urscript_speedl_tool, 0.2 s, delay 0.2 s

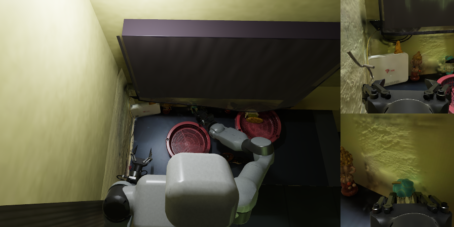R 160 1449 613, -41 50 76, 88 0 48, 36. L -178 1335 286, 19 26 95, 98 1 -19, 89. Camera 1540, -1 93 36, 100 1 0

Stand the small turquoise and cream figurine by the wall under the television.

speedl(in_tool([-0.005, 0.002, 0.004, 0.00, 0.00, 0.00]), a=5) # right
rq_move(255) # right
speedl(in_tool([0.000, 0.000, 0.000, 0.00, 0.00, 0.00]), a=5) # left
rq_move(0) # left
